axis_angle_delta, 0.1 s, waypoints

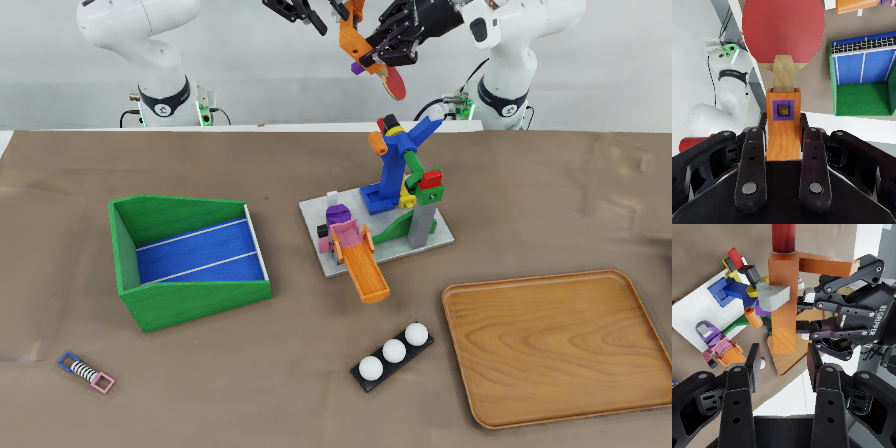R 294 -22 408, 19 63 -75, 13 74 66, 42. L 297 38 350, -13 -73 -67, 99 -5 -14, 31. Camera 1030 -45 896, -58 3 -82, 2 100 2

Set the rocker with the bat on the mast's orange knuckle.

right position: 0.2 0.5 -0.5; rotation: -0.44 0.78 0.44 0.3; gripper: 4.2
left position: -0.1 0.0 0.0; rotation: 0.78 -0.24 -0.58 0.4; gripper: 0.1
